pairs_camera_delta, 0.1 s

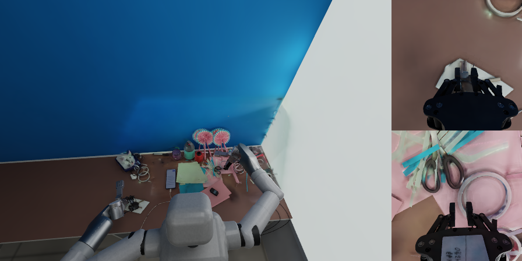R 236 295 1281, -22 58 78, 38 -69 62, 17. L -452 451 1072, -17 15 97, 95 -23 20, 17. Camera 1189, -1 -67 -74

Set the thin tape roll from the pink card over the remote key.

R: position x=-1 y=+5 z=+5 rotation rx=-0.2 ry=-0.1 rz=+0.0 grip=-1 | L: position x=+0 y=+0 z=+0 grip=-1
